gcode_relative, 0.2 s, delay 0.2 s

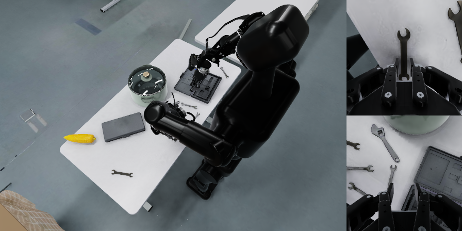R 380 -140 131, 24 23 -94, 59 -81 -4, 42. L 254 97 17, -3 -13 -99, 97 -25 0, 24. Camera -53 507 1113, 34 -37 -86, -75 -66 -1

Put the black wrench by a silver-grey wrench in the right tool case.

T1 G91 G1 X-12.0 Y25.6 Z-7.6 A1.3 B-1.5 C4.4 S41.7
T2 G91 G1 X1.9 Y8.3 Z16.5 A-0.1 B-0.5 C-1.6 S44.1
